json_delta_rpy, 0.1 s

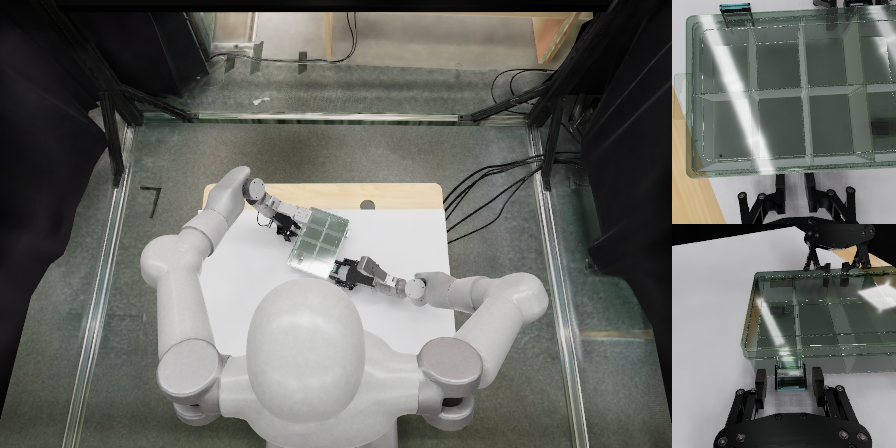R 325 -24 17, 33 88 -33, 93 -35 -1, 43. L 455 107 25, -18 -45 -88, -93 36 0, 18. Camera 2 -37 1374, 33 1 -94, 0 -100 -1

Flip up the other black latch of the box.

{"right": {"grip": 0.58}}
